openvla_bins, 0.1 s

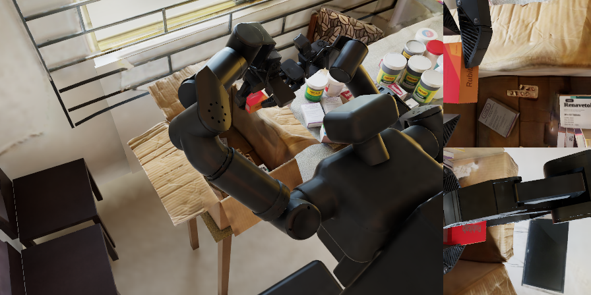R 117 -154 1239, -81 59 -5, -54 -69 48, 51. L 103 -146 1232, -3 38 92, -85 47 -22, 89. Camera 1209, 1 -58 -81

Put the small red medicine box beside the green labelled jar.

128 129 130 128 128 128 89 128 125 120 128 128 128 229
